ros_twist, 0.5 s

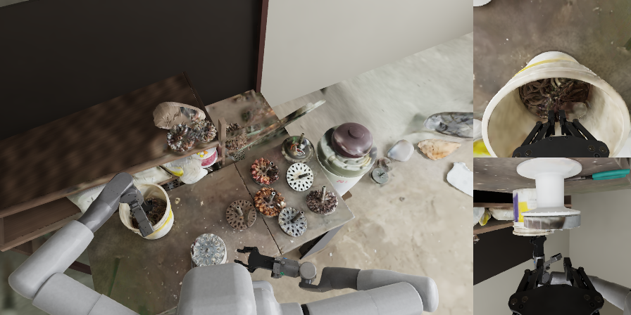R 227 -44 163, 33 91 -24, -94 34 0, 32. L 424 312 174, 0 1 -100, -40 92 1, 7. Camera 19 -29 1276, 50 -3 -87, -9 -100 -1

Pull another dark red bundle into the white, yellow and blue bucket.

right_twist: {linear: {x: 0.000, y: 0.000, z: 0.000}, angular: {x: 0.00, y: 0.00, z: 0.00}}
right_gripper: {position: 0.032}
left_twist: {linear: {x: 0.000, y: 0.002, z: -0.075}, angular: {x: -0.01, y: 0.00, z: 0.01}}
left_gripper: {position: 0.000}
